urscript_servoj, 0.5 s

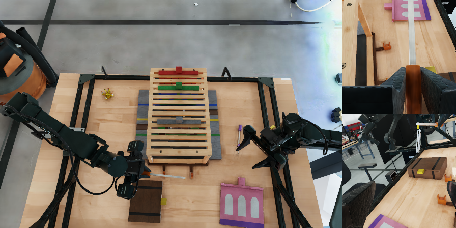R joints -4 3 10 -15 -38 13, -89 -256 217, -54 84 -10, 82 49 -29, 80. L joints -27 80 61 -26 -14 -15, -153 98 217, -11 -72 -68, -99 14 2, 14. Camera -297 12 1047, 41 1 -91, 2 -100 0
servoj([-0.0727, 0.0563, 0.1719, -0.2610, -0.6618, 0.2203]) # right
rq_move(0) # right
servoj([-0.4799, 1.3955, 1.0708, -0.4602, -0.2510, -0.2694]) # left
rq_move(211) # left

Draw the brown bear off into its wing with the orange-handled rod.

servoj([-0.1139, 0.9213, 0.8983, -0.9312, -0.1463, -0.2067]) # left
rq_move(255) # left
